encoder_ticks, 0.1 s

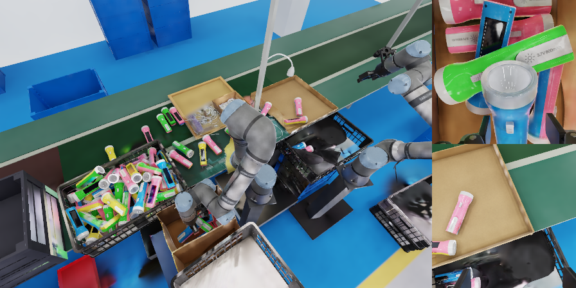R joints -72 -54 -111 -78 81 15, 378 -367 415, 47 -1 -88, 1 -100 2, 87. L joints 32 -101 -134 -33 95 192, -121 710 -8, -8 -3 -100, -94 -34 9, 56. Camera -461 643 1186, 58 -11 -81, -18 -98 0
1228,1433,782,1165,2971,2214,87,2412,900,518,1667,3127,4229,56

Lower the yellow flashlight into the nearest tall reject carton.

1228,1433,782,1165,2971,2214,87,2411,957,539,1589,3127,4228,56
